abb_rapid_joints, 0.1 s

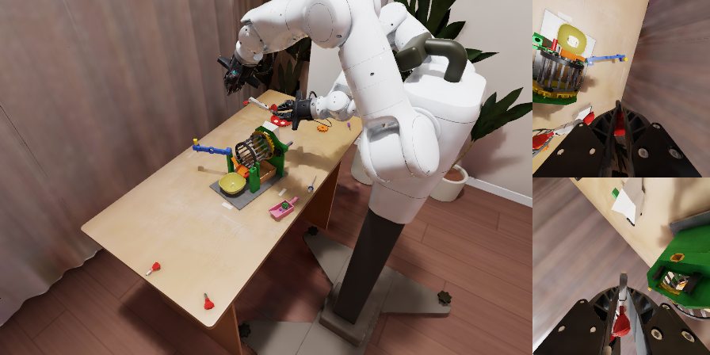R joints 19 -48 -53 -126 -100 -3 65, 495 -105 235, 93 16 -33, -34 73 -60, 10. L joints -53 -98 71 -77 70 -24 27, 589 25 356, 52 -6 -85, 83 26 49, 11. Camera -54 745 856, 41 -59 -69, -82 -57 0
T_ROB_R: MoveAbsJ [18.6,-47.5,-53.2,-126.0,-100.3,-3.1,65.0], vmax, fine, tool0;
T_ROB_R: g_MoveTo 9.7;
T_ROB_L: MoveAbsJ [-53.1,-98.3,71.1,-76.7,70.0,-23.9,27.0], vmax, fine, tool0;
T_ROB_L: g_MoveTo 11.2;

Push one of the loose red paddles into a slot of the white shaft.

T_ROB_R: MoveAbsJ [13.8,-54.8,-49.0,-121.1,-100.3,-1.9,72.7], vmax, fine, tool0;
T_ROB_R: g_MoveTo 0.0;
T_ROB_L: MoveAbsJ [-54.4,-98.6,66.0,-78.4,62.7,-29.3,19.8], vmax, fine, tool0;
T_ROB_L: g_MoveTo 0.0;
